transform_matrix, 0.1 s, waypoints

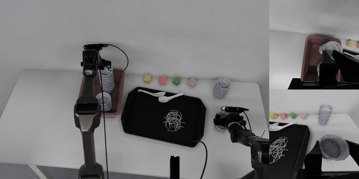R 359 -301 98, 78 0 -62, 0 -100 0, 76. L 541 345 212, 48 3 -87, 8 -100 2, 25. Camera -322 98 1237, 58 4 -81, 7 -100 0
right matrix: 0.621 -0.003 0.784 0.359 -0.003 -1.000 -0.002 -0.301 0.784 -0.001 -0.621 0.098; gripper: 0.076
left matrix: 0.871 0.082 0.485 0.541 0.080 -0.996 0.026 0.345 0.485 0.016 -0.874 0.212; gripper: 0.025

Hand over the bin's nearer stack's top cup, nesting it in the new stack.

right matrix: 0.632 0.001 0.775 0.354 -0.003 -1.000 0.004 -0.302 0.775 -0.004 -0.632 0.092; gripper: 0.065
left matrix: 0.876 0.083 0.476 0.541 0.073 -0.997 0.040 0.351 0.478 -0.001 -0.879 0.210; gripper: 0.026
